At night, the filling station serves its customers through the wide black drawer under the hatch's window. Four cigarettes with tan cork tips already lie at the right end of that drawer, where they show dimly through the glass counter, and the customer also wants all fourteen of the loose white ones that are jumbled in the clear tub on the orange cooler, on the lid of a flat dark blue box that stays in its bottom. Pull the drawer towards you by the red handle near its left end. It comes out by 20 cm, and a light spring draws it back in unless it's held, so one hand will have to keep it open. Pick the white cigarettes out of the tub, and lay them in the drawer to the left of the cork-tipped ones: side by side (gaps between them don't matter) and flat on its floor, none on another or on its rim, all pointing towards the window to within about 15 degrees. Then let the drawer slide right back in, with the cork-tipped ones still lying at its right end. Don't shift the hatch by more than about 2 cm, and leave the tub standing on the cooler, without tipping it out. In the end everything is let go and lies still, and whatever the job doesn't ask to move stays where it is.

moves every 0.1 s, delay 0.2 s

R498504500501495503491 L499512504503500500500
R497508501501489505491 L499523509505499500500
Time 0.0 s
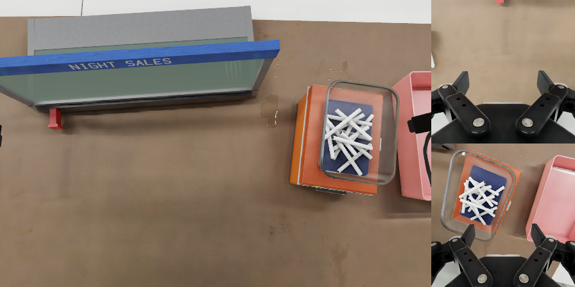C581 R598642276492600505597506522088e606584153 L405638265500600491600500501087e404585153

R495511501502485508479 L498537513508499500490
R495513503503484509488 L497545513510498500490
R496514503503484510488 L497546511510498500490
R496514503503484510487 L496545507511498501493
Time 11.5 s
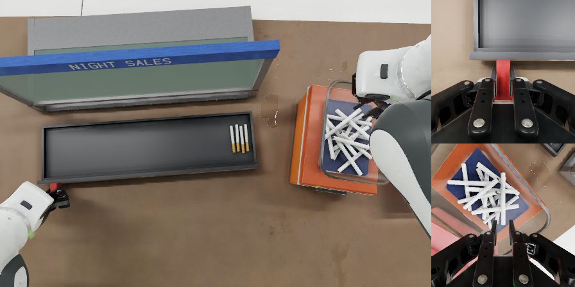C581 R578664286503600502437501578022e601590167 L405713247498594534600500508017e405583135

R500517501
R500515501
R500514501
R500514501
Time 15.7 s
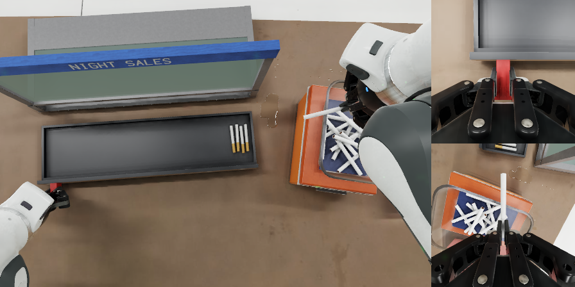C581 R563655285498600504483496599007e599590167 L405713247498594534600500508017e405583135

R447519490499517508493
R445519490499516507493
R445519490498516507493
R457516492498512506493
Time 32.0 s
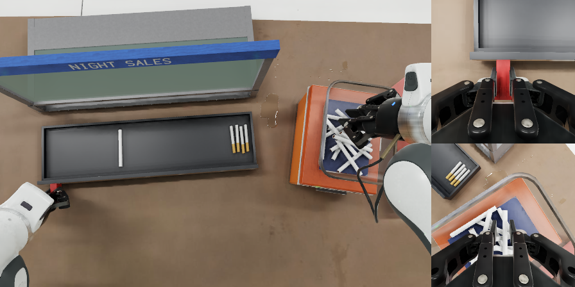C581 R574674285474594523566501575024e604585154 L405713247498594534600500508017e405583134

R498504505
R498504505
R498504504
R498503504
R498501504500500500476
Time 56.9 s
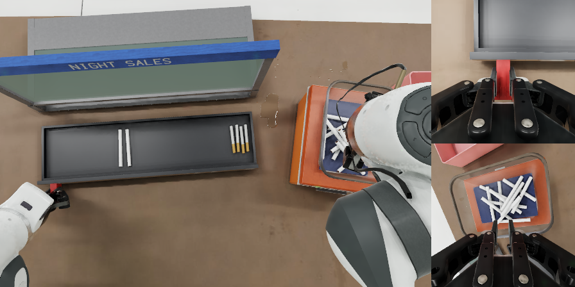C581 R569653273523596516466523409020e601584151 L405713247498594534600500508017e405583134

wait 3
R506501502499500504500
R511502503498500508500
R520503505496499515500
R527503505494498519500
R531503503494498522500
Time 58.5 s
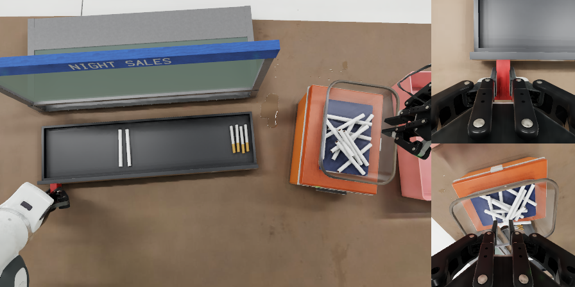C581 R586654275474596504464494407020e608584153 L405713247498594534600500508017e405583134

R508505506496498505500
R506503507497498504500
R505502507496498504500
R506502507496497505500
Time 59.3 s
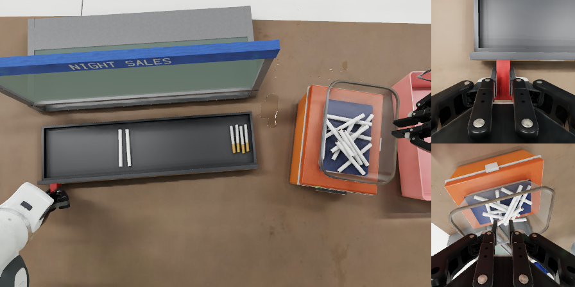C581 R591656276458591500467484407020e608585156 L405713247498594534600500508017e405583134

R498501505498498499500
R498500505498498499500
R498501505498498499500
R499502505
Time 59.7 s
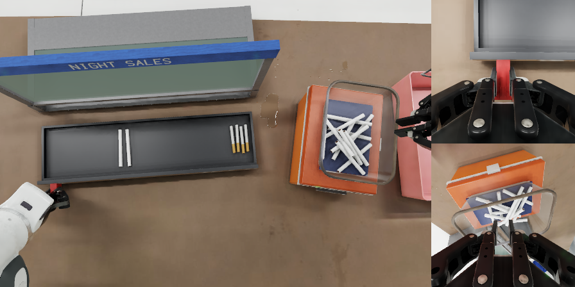C581 R592656276458591499467484407020e607586158 L405713247498594534600500508017e405583134

R501502505
R501502503
hold
hold
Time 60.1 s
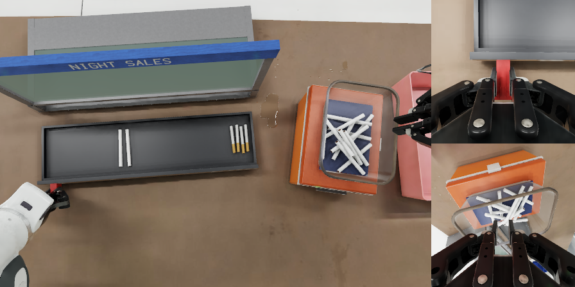C581 R591657277459591497468483407020e606586160 L405713247498594534600500508017e405583134

R500498498
R500498497
R499498497
R499499497
R499499497
R499499497
R499499497
R497499496502493499500
R495499495504485498500
R494499494506479496500
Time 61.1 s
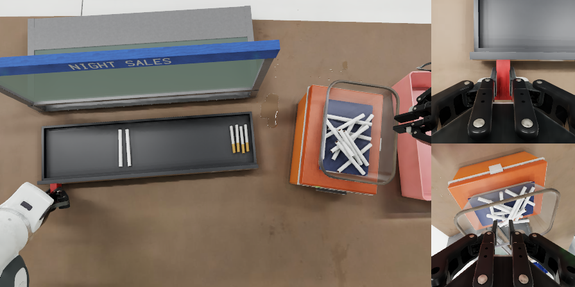C581 R592657278459591497469483406020e605587161 L405713247498594534600500508017e405583134

R494500494507476495500
R495500494508475493500
R498501493508474491500
R499501493508473490500
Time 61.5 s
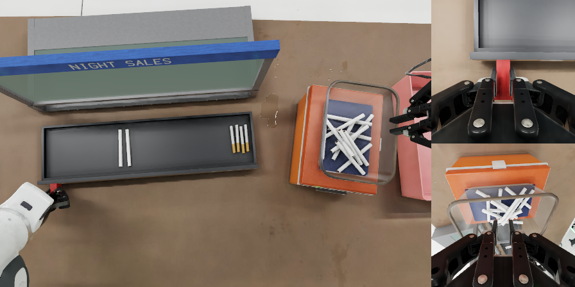C581 R589656276460591495491490401020e605587161 L405713247498594534600500508017e405583134

R499501493508473490500
R499500493508473490500
R499500493508474490500
R500499493509474490500
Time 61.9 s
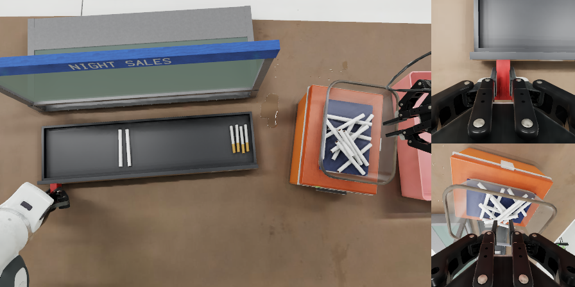C581 R587657275468594492521499402020e604587160 L405713247498594534600500508017e405583134

R500500494509474491500
R499500494510474491500
R499502494510474491500
R499503494510473491500
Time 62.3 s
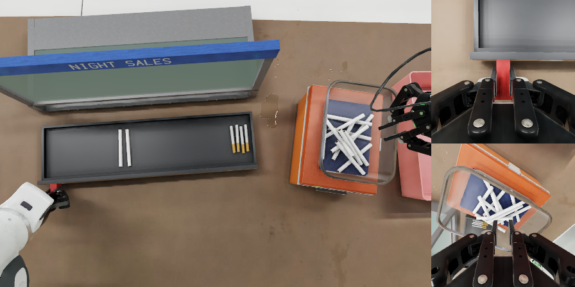C581 R585657274474596492543504410020e604586159 L405713247498594534600500508017e405583134

R499503493510473492500
R499503493510473492500
R499503492510474492500
R499502492510474492500
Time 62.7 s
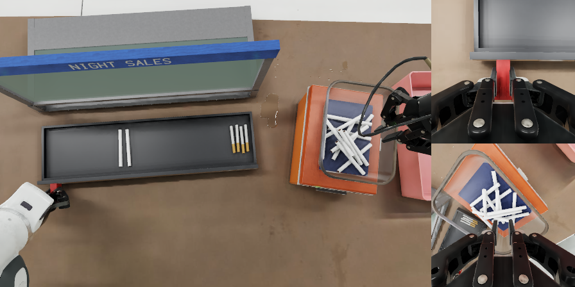C581 R584657273481598494566508425020e604585157 L405713247498594534600500508017e405583134

R498502492511473492500
R498502492511473492500
R498502492511473492500
R498502492510473492500
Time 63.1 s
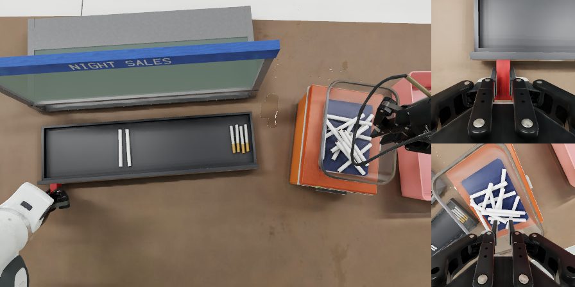C581 R582658272487599499584510446020e605585154 L405713247498594534600500508017e405583134

R498502492510473492500
R498501492511473492500
R498501493511473492500
R498501492511473492500
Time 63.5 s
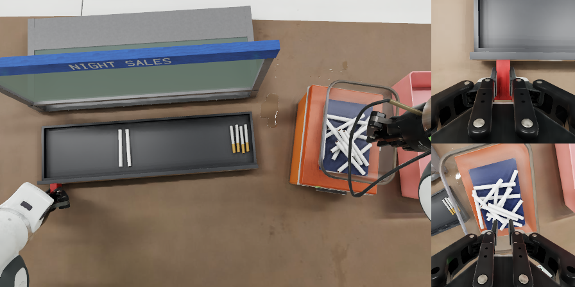C581 R580658270492600505596509475020e608583149 L405713247498594534600500508017e405583134

R498500492511473492500
R498500492511473492500
R497500492511473493500
R497500492511473493500
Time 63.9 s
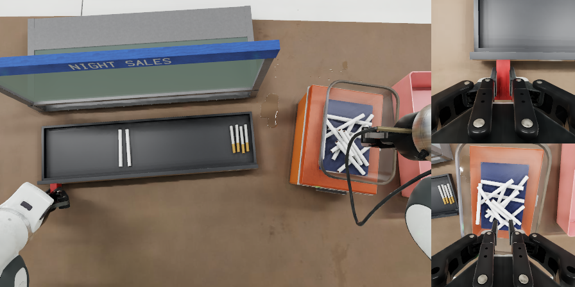C581 R579659269495599511600505502020e610583145 L405713247498594534600500508017e405583134

R497500492511473493500
R497499492511473492500
R496499492512473493500
R496499493512473493500
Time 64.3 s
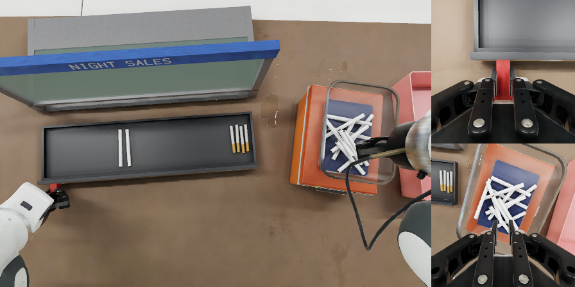C581 R577659268496598518596499529020e613582141 L405713247498594534600500508017e405583134

R496499492511474493500
R498498493509482494500
R499497494506489496500
R501496496505494497500
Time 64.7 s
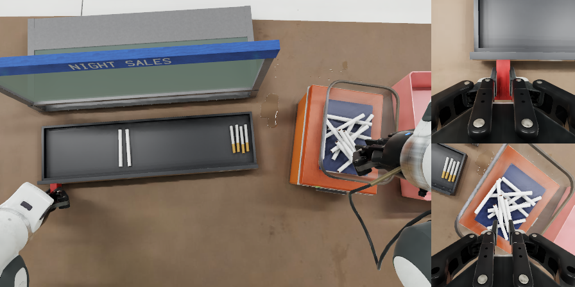C581 R576660267495597524588493548020e616582138 L405713247498594534600499508017e405583134

R502496498504496497500
R502497500504498497500
R502497500504498497500
R501498499503499498500
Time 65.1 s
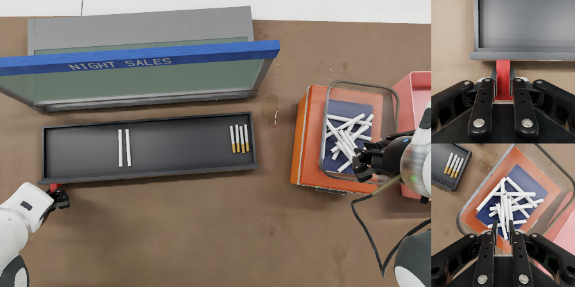C581 R576660266495597525585491551020e617583136 L405713247498594534600499508017e405583134

R500498498
R500498498
hold
hold
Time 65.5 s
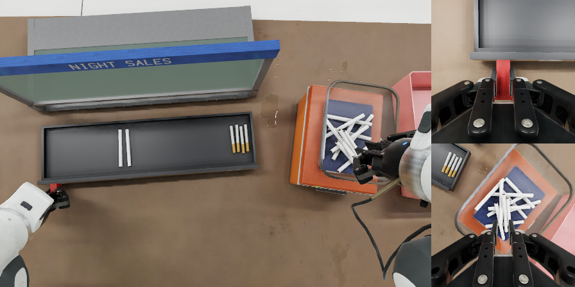C581 R576659266496596528584488553020e618583135 L405713247498594534600499508017e405583134

hold
hold
hold
hold
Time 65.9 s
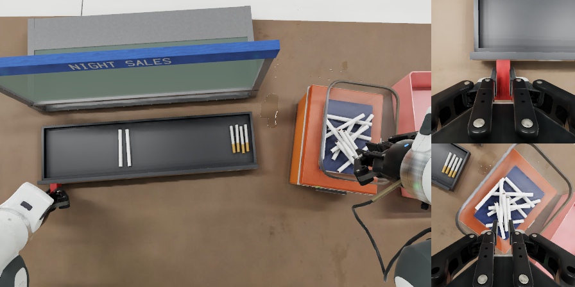C581 R576659265496596528585489552020e618583135 L405713247498594534600499508017e405583134

hold
R500512501
R500523502
R501522502
R502526503
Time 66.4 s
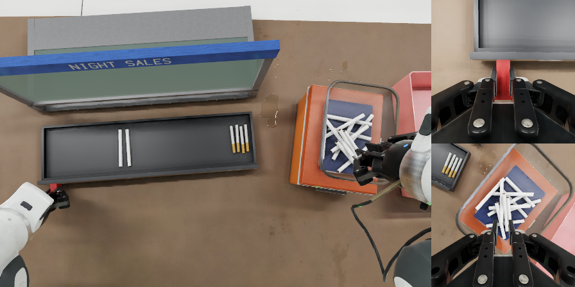C581 R575661265496596528585489552020e618583135 L405713247498594534600499508017e405583134

R503525505
R504525507
R505522508
R506520510
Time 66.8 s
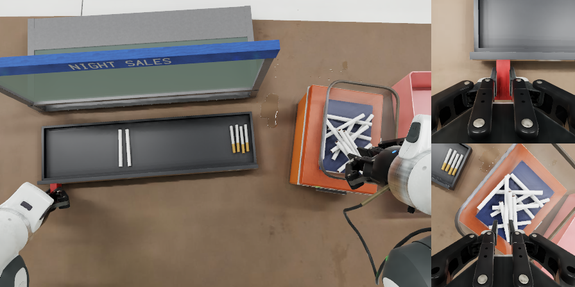C581 R575667264495596528584489552020e618583135 L405713247498594534600499508017e405583134

R506517510
R506515511
R506515511
R506514511
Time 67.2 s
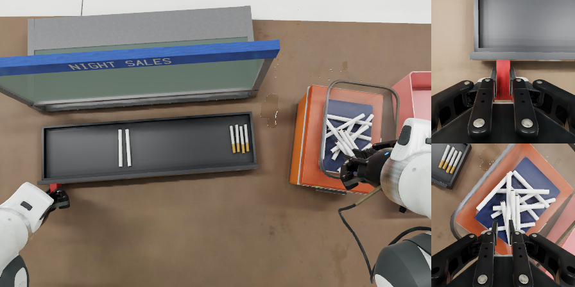C581 R574671264495596528584489553020e617583136 L405713247498594534600499508017e405583134

R506515512
R506512511
R506510510
R506507510
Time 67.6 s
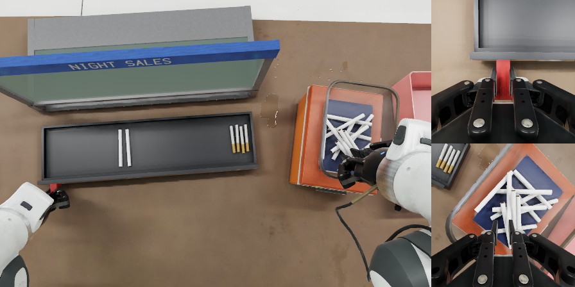C581 R575673265495596528584489552020e617582137 L405713247498594534600499508017e405583134

R506506509
R506505509
R506506509
R505505509
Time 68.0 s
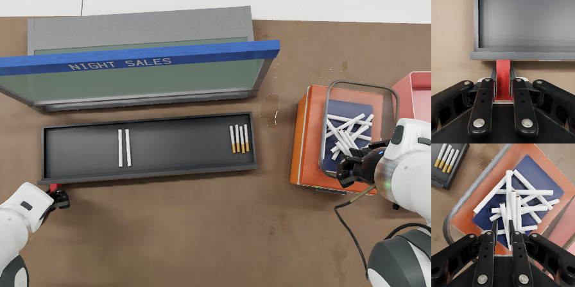C581 R575674265496596528585489552020e616582138 L405713247498594534600499508017e405583134

R503504507
R501501506500500500480
R499498504500499500480
R498497502500499501480
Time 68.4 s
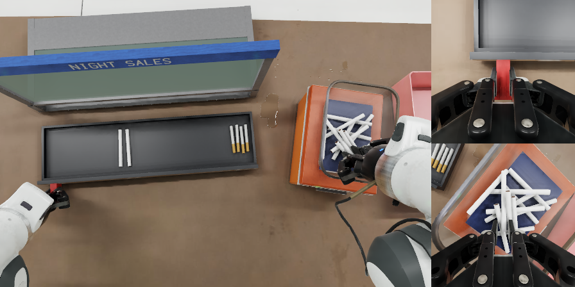C581 R576676267497596528585488551013e615582139 L405713247498594534600499508017e405583134

R498498500500499501493
R498499498499499501493
R498500497499500501493
R499500497
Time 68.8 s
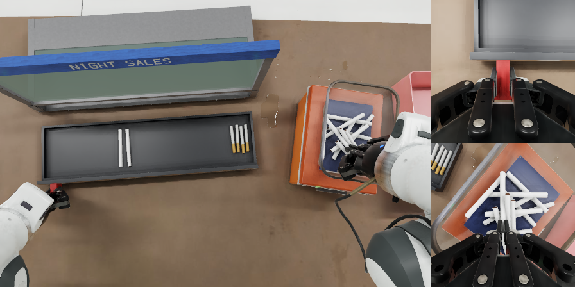C581 R576675268497596528585488552007e614582140 L405713247498594534600499508017e405583134

R499500498
R500500498
R500500498
R500500498
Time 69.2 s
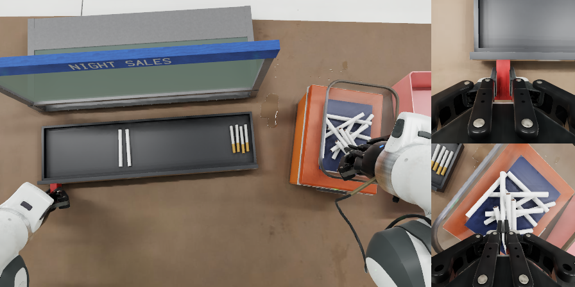C581 R576675268496596528585488551007e614582140 L405713247498594534600499508017e405583134

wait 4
R503497494
R506495488
R507489485
R508482483
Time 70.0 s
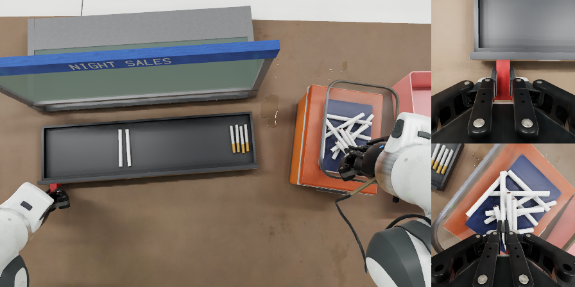C581 R576676267497596527585489551007e615582139 L405713247498594534600499508017e405583134

R506475485
R505470487
R505466491
R504464493
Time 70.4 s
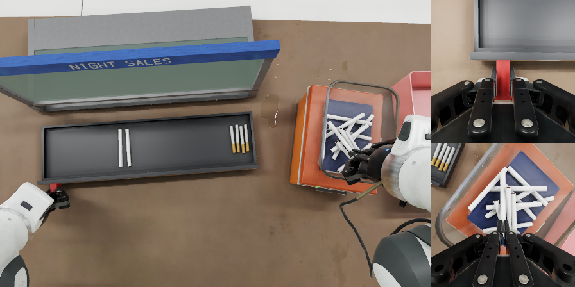C581 R577670264496596526585490551007e617582136 L405713247498594534600499508017e405583134

R505458495
R505454496
R505465496
R505478497
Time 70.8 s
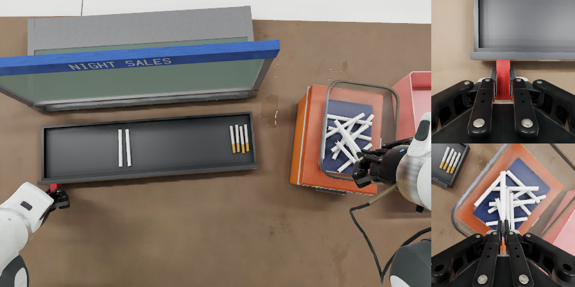C581 R577660263496596527585490552007e618583134 L405713247498594534600499508017e405583134

R504491496
R504497496
R504499496
R504499496
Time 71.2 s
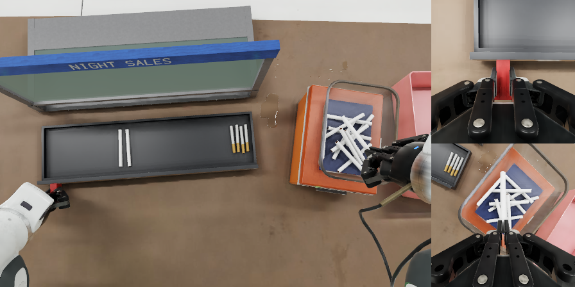C581 R577655264496596527585489552007e619583132 L405713247498594534600499508017e405583134

R504499497
R504499497
R504499496
R503500497
R503501497
R502501499
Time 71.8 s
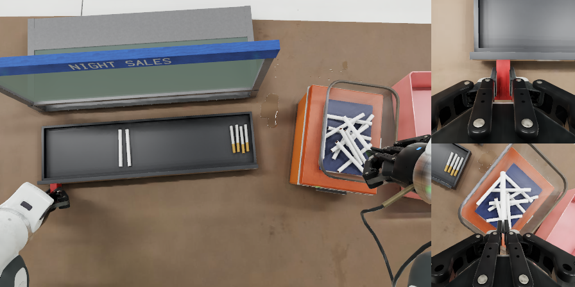C581 R578655263495596527585489552007e619583132 L405713247498594534600499508017e405583134

hold
hold
R499500502
R499500502
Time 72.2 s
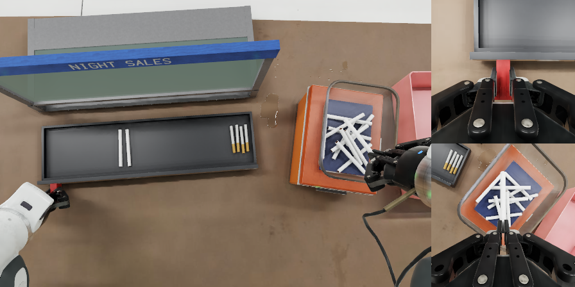C581 R578655262496596527585489552007e620583131 L405713247498594534600499508017e405583134

R499500502
R499500502
R499500502
R499500502
R499500502
R486501502501502501493
R473501503501503501493
R460504503501504501493
R452507504501505501493
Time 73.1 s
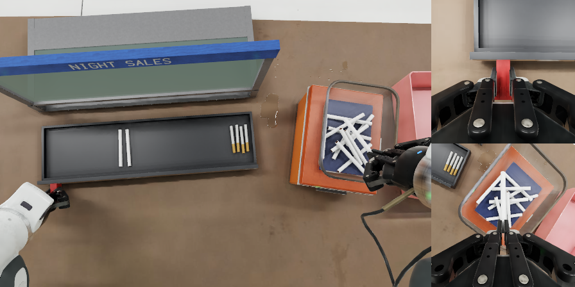C581 R575654262496596529586489550007e619583131 L405713247498594534600499508017e405583134

R449510506500506502493
R461511508500504501493
R460511509499504501493
R458511511500504501493
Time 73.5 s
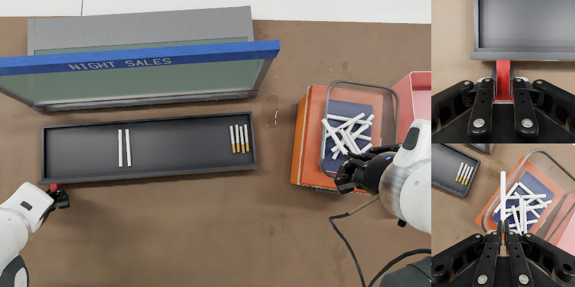C581 R563655261496595531588489546007e616582132 L405713247498594534600499508017e405583134

R451510511500505502493
R458509511499504501493
R457511511499504501493
R455512512499504501493
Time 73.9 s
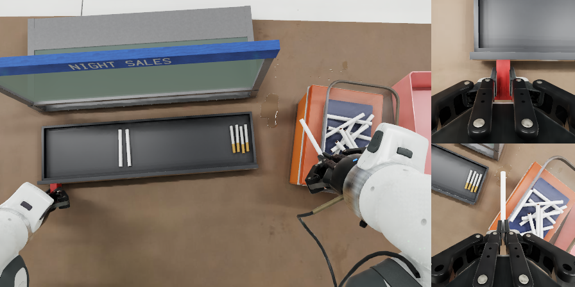C581 R552658261496595532590490542007e612582136 L405713247498594534600499508017e405583134

R450514512500505502493
R458512511500504501493
R457514511499503501493
R456515512500503501493
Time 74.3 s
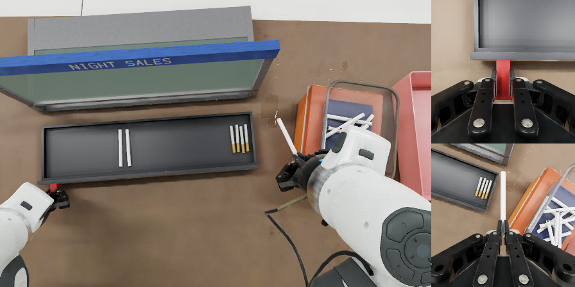C581 R539661262495594533592491538007e606582140 L405713247498594534600499508017e405583134

R451516512500504501493
R459514511500503501493
R457516512500503500493
R456517513500504500493
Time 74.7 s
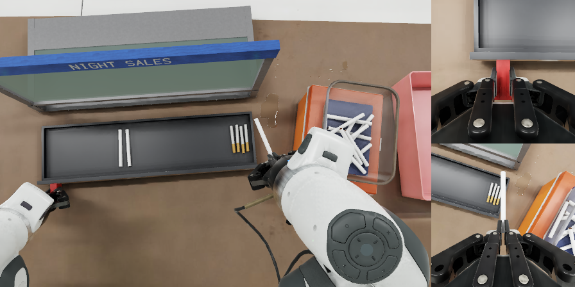C581 R529664262495594534593493535007e602583144 L405713247498594534600499508017e405583134

R451518513500504500493
R458516512500503500493
R457518512500503500493
R456519513500504500493
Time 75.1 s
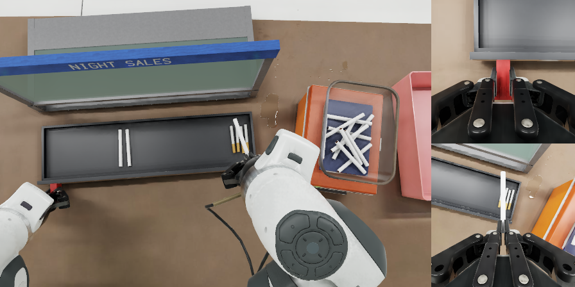C581 R517668263495594534595494531007e595585150 L405713247498594534600499508017e405583134

R451520512500504500493
R458518512500503500493
R456519512500503500493
R455521512501503500493
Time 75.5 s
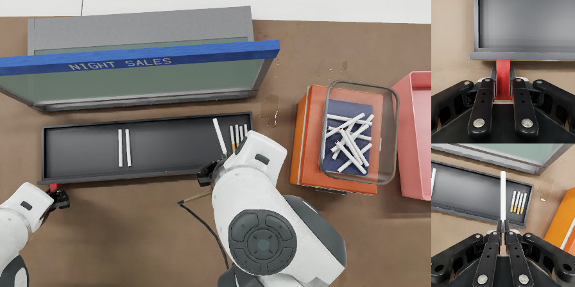C581 R507672263495594535596495528007e589587154 L405713247498594534600499508017e405583134

R451522512501503500493
R458520511
R457521511500503500493
R455522512500503500493
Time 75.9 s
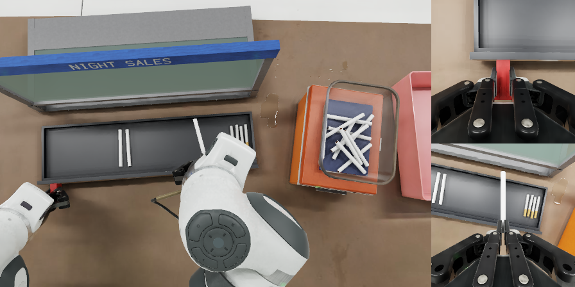C581 R495677264495593536597496526007e582591159 L405713247498594534600499508017e405583134

R451524512501504500493
R458521511
R457524510501503499493
R456525510500503499493
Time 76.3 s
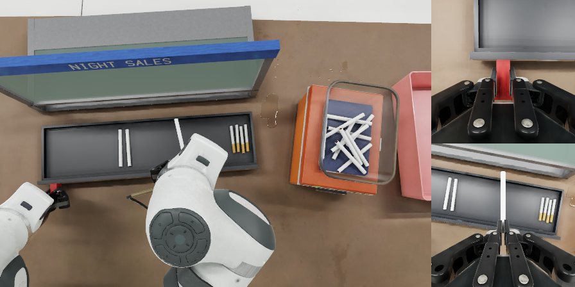C581 R484681265494593537597497523007e575595163 L405713247498594534600499508017e405583134

R453526510500504499493
R461523509500504499493
R460526509501504499493
R459528509501505499493
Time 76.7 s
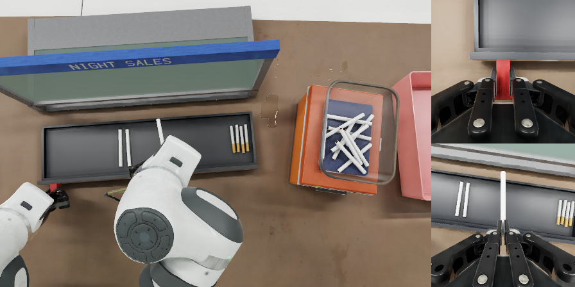C581 R473686266494593537598499520007e567601167 L405713247498594534600499508017e405583134

R455531509501505499493
R462527508501504499493
R465533508501506499493
R468538508502508500493
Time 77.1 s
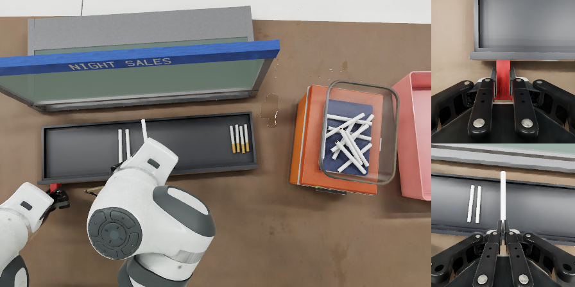C581 R463692266494592538599500516007e561608170 L405713247498594534600499508017e405583134

R471538508502508500493
R479540507502506499493
R485537506502503498493
R491534506502502498493
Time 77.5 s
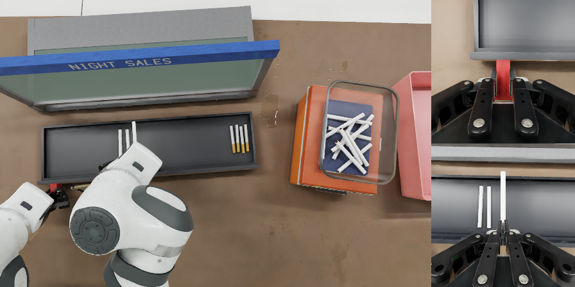C581 R456702266495592539600502508007e555615173 L405713247498594534600499508017e405583134

R493525505
R495521504
R495518502
R495518501
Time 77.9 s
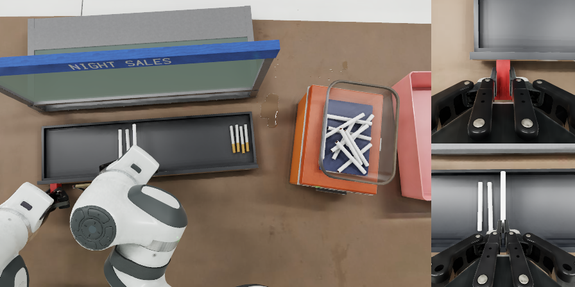C581 R455708267496592539600502507007e552619174 L405713247498594534600499508017e405583134

R496516501
R497517501
R497518500
R498519500
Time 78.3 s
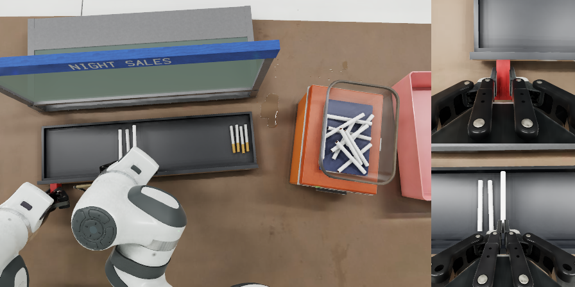C581 R455710266496592539600502507007e552620174 L405713247498594534600499508017e405583134

R498520499
R499518499
R499515500
R499512501
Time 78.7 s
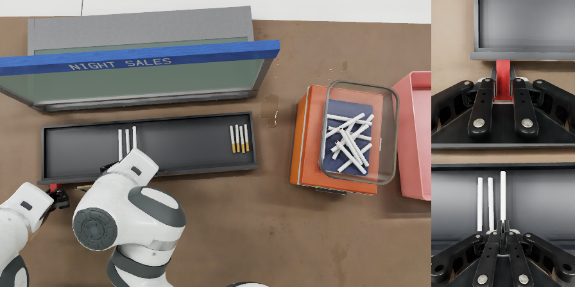C581 R454712266496592539600502507007e551620174 L405713247498594534600499508017e405583134

R499510501
R500510501
R499510501
R499510501
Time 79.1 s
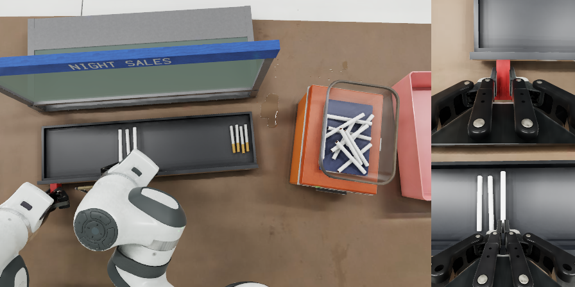C581 R455713266496592539600501507007e551621174 L405713247498594534600499508017e405583134

R499507501
R499504501
R499500502
R499498502
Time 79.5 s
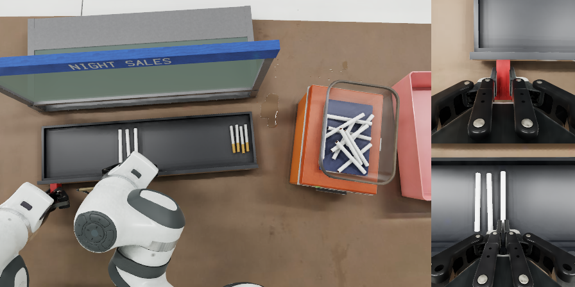C581 R455716266497591540600500507007e550622173 L405713247498594534600499508017e405583134

R499497502
R499498501
hold
hold
